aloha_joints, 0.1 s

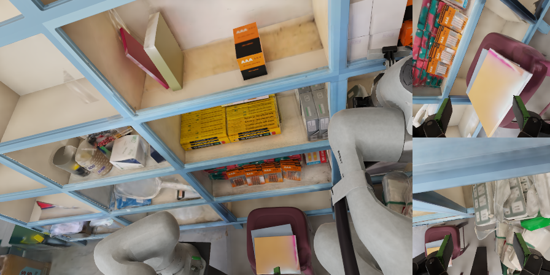R joints -4 -64 -8 -161 -3 125 -5, 346 -361 284, 48 1 -88, -3 -100 -3, 87. L joints 25 -72 -153 -119 18 135 -91, 4 -45 -284, 89 5 -45, -38 -47 -80, 88. Camera -158 -197 1006, 51 34 -79, 10 -94 -33
[0.438, -1.260, -2.672, -2.071, 0.311, 2.364, -1.595, 1.00, -0.065, -1.110, -0.135, -2.809, -0.047, 2.187, -0.087, 1.00]

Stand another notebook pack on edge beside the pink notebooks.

[0.491, -1.385, -2.738, -1.854, 0.318, 2.148, -1.381, 1.00, -0.065, -1.110, -0.135, -2.809, -0.047, 2.187, -0.087, 1.00]
